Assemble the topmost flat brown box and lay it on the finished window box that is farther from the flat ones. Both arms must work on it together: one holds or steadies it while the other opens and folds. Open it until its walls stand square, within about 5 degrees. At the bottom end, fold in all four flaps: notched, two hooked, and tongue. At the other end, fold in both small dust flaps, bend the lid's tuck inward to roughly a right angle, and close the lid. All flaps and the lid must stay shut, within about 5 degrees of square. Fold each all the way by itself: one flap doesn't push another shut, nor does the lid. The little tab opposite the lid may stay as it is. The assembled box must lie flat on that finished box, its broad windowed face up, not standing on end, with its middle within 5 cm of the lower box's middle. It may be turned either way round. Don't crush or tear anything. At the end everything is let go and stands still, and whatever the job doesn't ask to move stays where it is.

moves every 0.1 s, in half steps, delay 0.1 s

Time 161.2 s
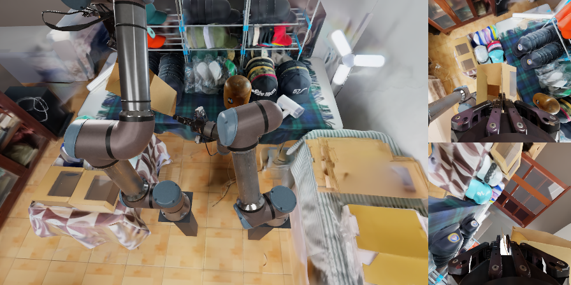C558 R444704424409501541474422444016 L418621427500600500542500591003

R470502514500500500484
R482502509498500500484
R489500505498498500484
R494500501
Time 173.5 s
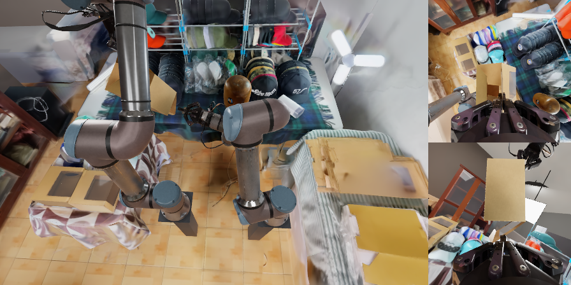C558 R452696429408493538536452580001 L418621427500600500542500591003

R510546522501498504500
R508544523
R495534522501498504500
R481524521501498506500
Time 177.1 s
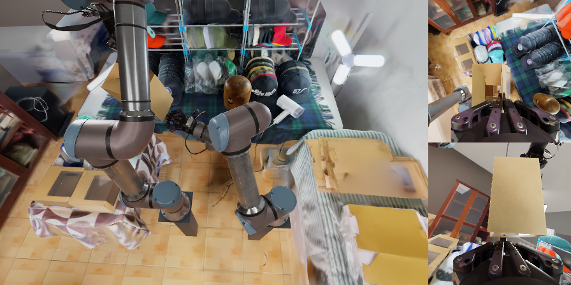C558 R432691416408483535539465585001 L418621427500600500542500591003

R498496499
hold
hold
hold
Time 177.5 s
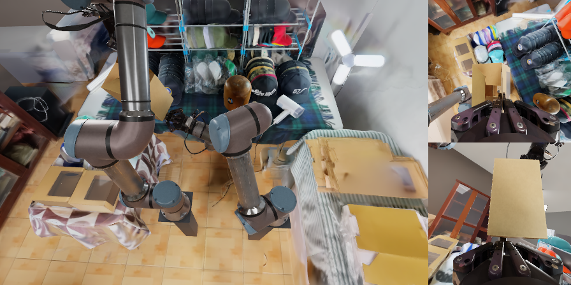C558 R432690416408483535539465585001 L418621427500600500542500591003

hold
R526518512504502491500
R583554533514506476500
R637584546524510463500
R652588544525510461500
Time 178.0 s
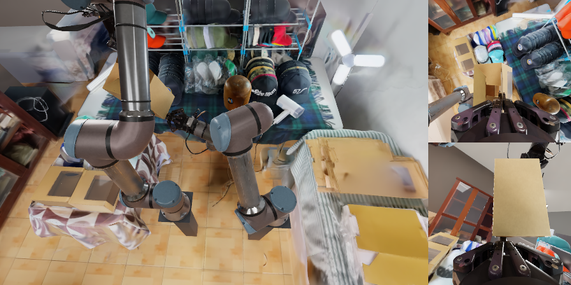C558 R437694419408487536538460584001 L418621427500600500542500591003

R621568531519508470500
R581544519514504480500
R544524510508502490500
R522512505503500495500
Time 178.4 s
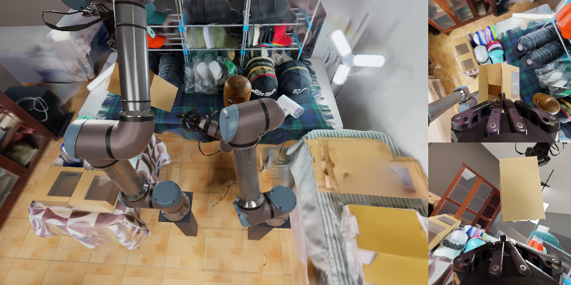C558 R451702422408495538535449579001 L418621427500600500542500591003

R511506501
R504502501
hold
hold
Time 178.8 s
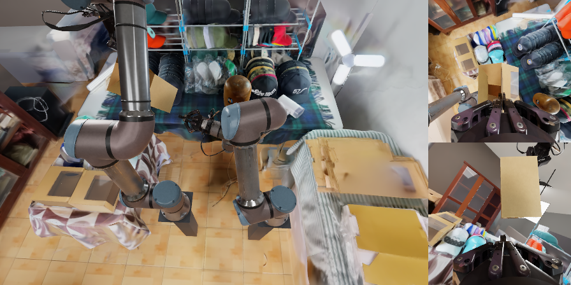C558 R452702423408496538534449579001 L418621427500600500542500591003

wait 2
L493502504500496500498
L469508516502486501498
L428520533504470501498
L377534552509452504498
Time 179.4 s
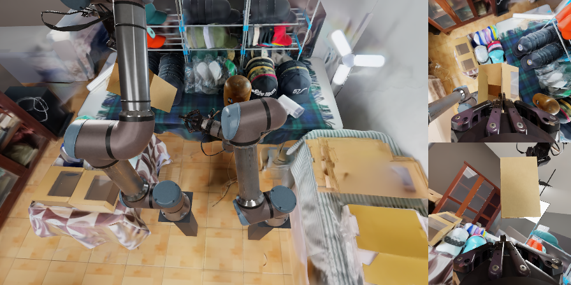C558 R452702423407496538534449579001 L416622428500600500539500592003

L318550563512432505498
L258566562514414507498
L295556546512428505498
L250566531514416507498
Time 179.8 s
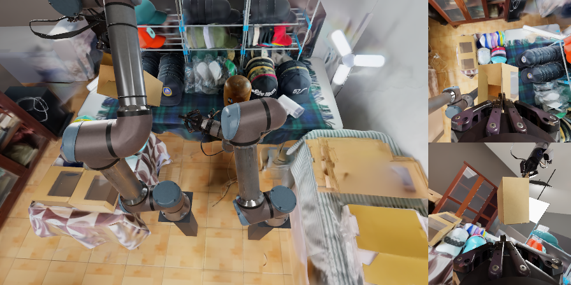C558 R452702423407496538534449579001 L394627435497600505511495599003

L204578505515406509498
L256566496512422507498
L204580464515410509498
L278562464510432508498
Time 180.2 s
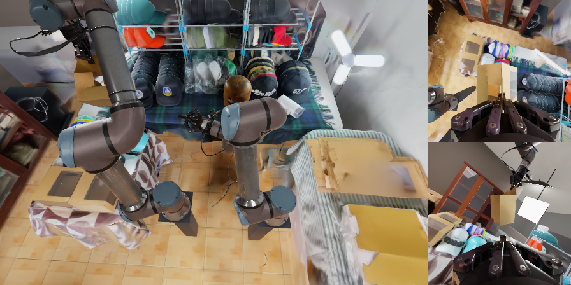C558 R452702423407496538534449579001 L363635436491599509477489597003

L223578426513418509498
L288560436510436508498
L232578389513420509498
L295560408510438508498
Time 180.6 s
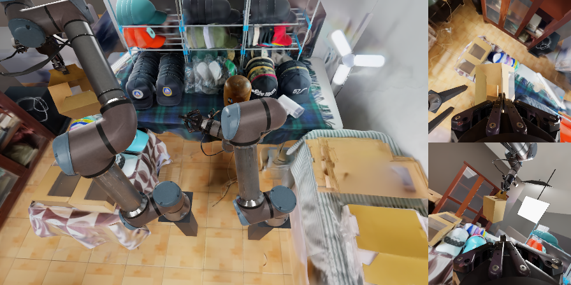C558 R452702423407496538534449579001 L333643429485598510449483584003

L245578356511420510498
L305562382508440508498
L265578329511424510498
L323560363508442508498
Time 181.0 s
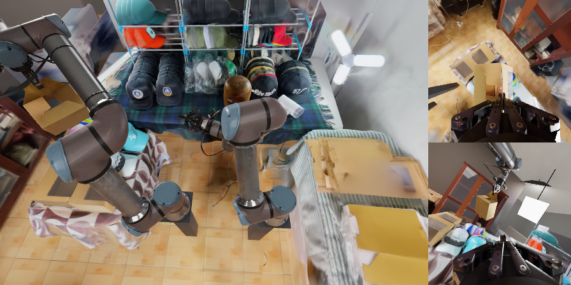C558 R452702423407496538534449579001 L306651414478597509428478565003

L293574311511428510498
L347558351508446506498
L327570307509436510498
L371554349506452507498
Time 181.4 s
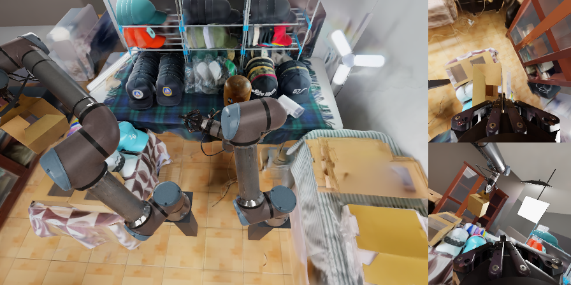C558 R452702423407496538534449579001 L284659395473596507414473543003

L360562315506444509498
L365564301506442509498
L375562301506444509498
L401552331506454507498
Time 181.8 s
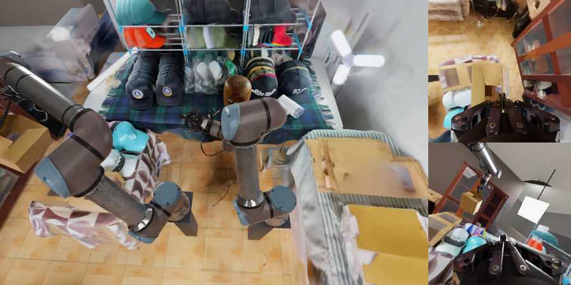C558 R452702423407496538534449579001 L267666373468595503408468521003

L435538382503468505498
L461524429503482503498
L480514464500490502498
L489508482
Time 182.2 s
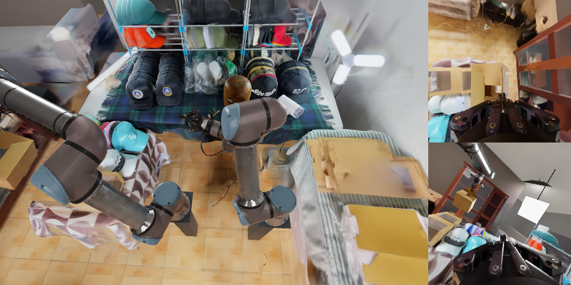C558 R452702423407496538534449579001 L259670359466594500406466509003

L496506491
L497506497
L498504499
hold
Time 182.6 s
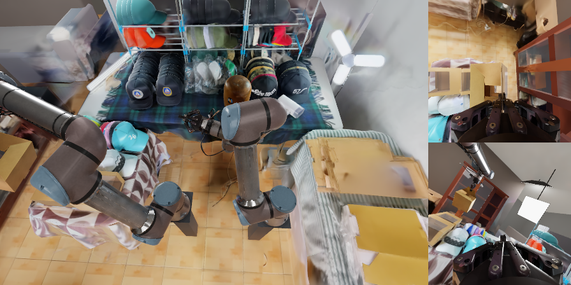C558 R452702423407496538534449579001 L259671358466594499406466508003

hold
hold
hold
hold
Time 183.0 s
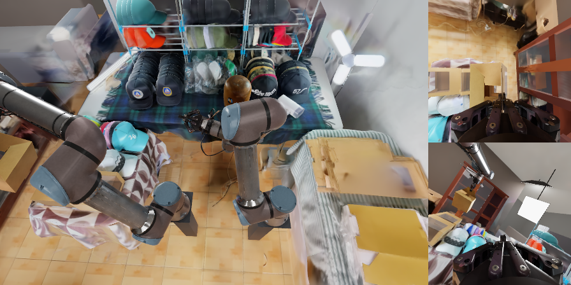C558 R452702423407496538534449579001 L259671358466594499406466508003

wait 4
R500500500500500500528 L498512499
R500500500500500500528 L493522498
R500500500500500500528 L489534497
R500500500500500500528 L484542496500498500498
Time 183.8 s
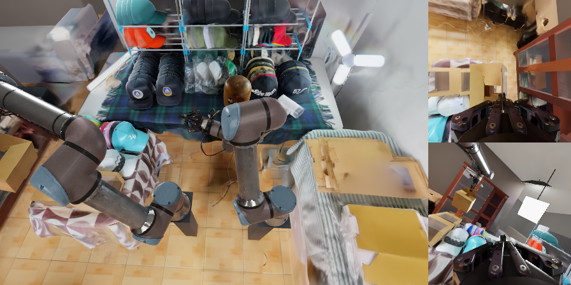C558 R452702423407496538534449579009 L258672358466594499406466508003

R500500500500500500520 L483546496
R500500500500500500505 L481548497500496500498
L480548495
L482548494
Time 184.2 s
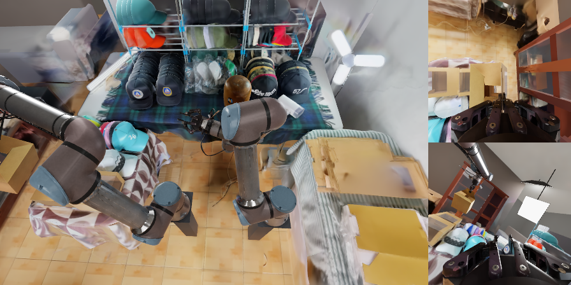C558 R452702423407496538534449579029 L256677358466594499406466507003

R500500500500500500529 L482548494500496500498
R500500500500500500529 L482548494
R500500500500500500529 L482548494
R500500500500500500529 L482550494500496500498
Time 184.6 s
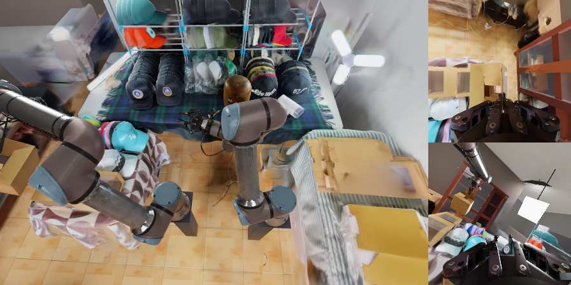C558 R452702423407496538534449579037 L254682357466594499406466506003

R500500500500500500521 L482550494
R500500500500500500506 L482550494
L484550494500496500498
L484548494
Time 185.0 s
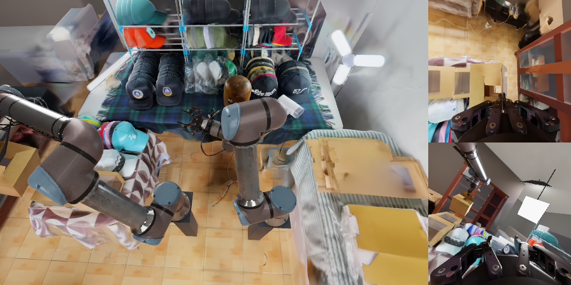C558 R452702423407496538534449579058 L252688357466594498406466505003

R500500500500500500528 L490548494
R500500500500500500528 L495548495
R500500500500500500528 L499550496500498502498
R500500500500500500528 L503552497
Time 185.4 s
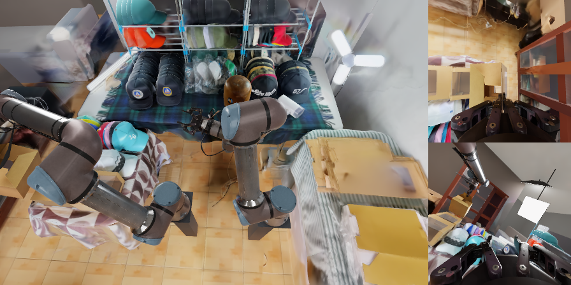C558 R452702423407496538534449579065 L251693357466594498406466504003

R500500500500500500521 L505552497
R500500500500500500508 L516538498499498504498
L528524497500498506498
L537514499500498506498
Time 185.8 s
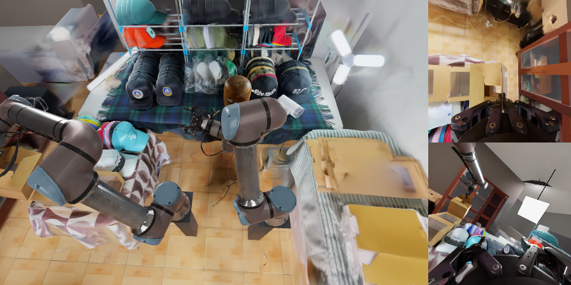C558 R452702423407496538534449579086 L252700356465594498406465504003

L541506498500498508498
L545504497500500508498
L547504496500500508498
L547504498500500508498
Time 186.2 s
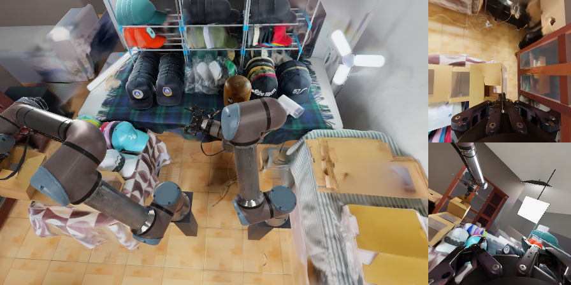C558 R452702423407496538534449579088 L257701356462592498408462503003

L547504498500500508498
L547506498501500510498
L547506498501500510498
L547508498501500510498
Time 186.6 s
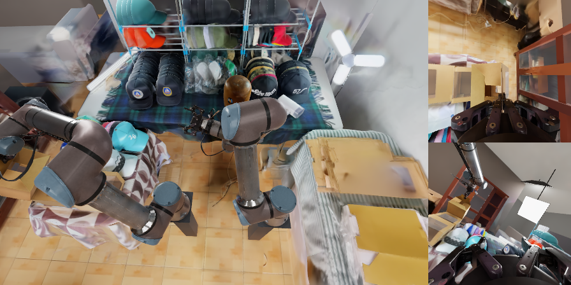C558 R452702423407496538534449579088 L263701356459591498409459503003

L545508497501500510498
L545510497501500510498
L547512496501500510498
L547512496501498510498
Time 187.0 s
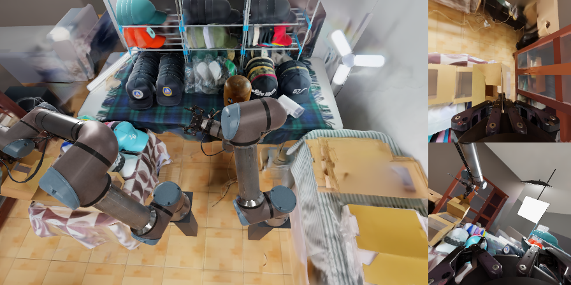C558 R452702423407496538534449579088 L268703356455589498411455504003

L545512499501498510498
L545514499501498510498
L545516499501500512498
L545518497501500512498
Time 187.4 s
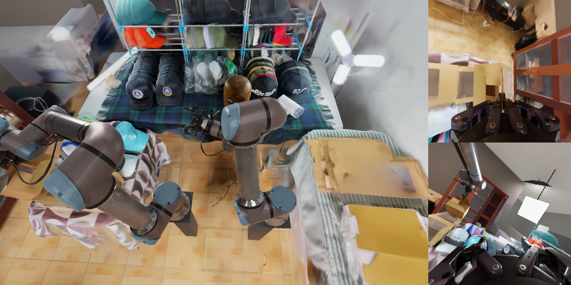C558 R452702423407496538534449579088 L273704356452587498413452503003

L543518497501500510498
L543520497501500510498
L543520497501500510498
L543522497501500510498
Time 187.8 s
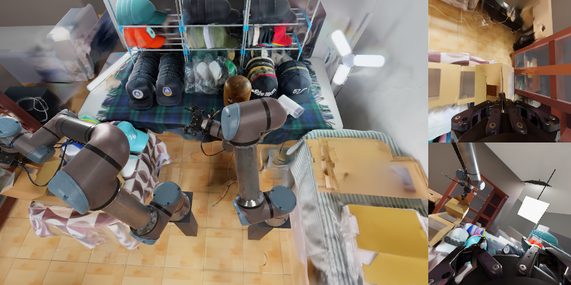C558 R452702423407496538534449579088 L279707356448585498415448503003

L541520498501500510498
L541522498501500510498
L541524498501500510498
L541524498501500510498
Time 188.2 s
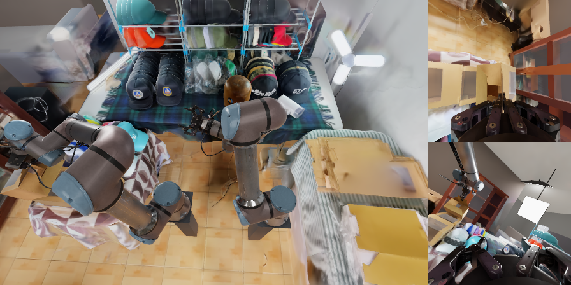C558 R452702423407496538534449579088 L283710356444583498417444503003

L541524498501498510498
L541526498501498510498
L539526498499498513498
L538528496499500513498
